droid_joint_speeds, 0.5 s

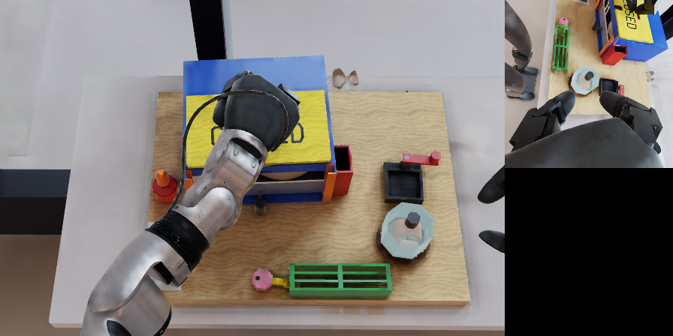R joints -2 -81 10 -4 26 3 1, 303 -244 189, 22 63 -74, 95 3 31, 30, tips -12 57 127, -13 96 125, -47 34 57. L joints -61 14 -49 42 70 14 -6, 451 26 137, 36 8 -93, 71 -67 22, 0, tips 20 74 116, 24 80 120, 51 33 44. Camera 3 2 892, 45 3 -89, 4 -100 -1

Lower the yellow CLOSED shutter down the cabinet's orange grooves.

[0.00, 0.00, 0.00, 0.00, 0.00, 0.00, 0.00, 0.62, 0.000, 0.000, 0.000, 0.000, 0.000, 0.000, 0.000, 0.000, 0.000, 0.16, 0.12, -0.05, -0.44, 0.08, 0.14, -0.22, 1.00, 0.000, 0.000, 0.000, 0.000, 0.000, 0.000, 0.000, 0.000, 0.000]
